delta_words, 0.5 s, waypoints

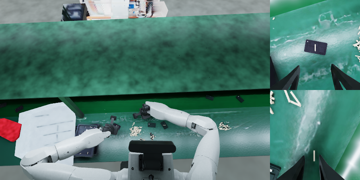R 44 1374 454, -13 99 -5, -35 0 94, 27. L -205 1298 336, 10 92 37, 97 0 -25, 59. Camera 1387, -2 88 47, 100 2 0

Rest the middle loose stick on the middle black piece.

R left 4 down 6 away 1 tipaway 1 close 27 L right 0 tipaway 0 open 1
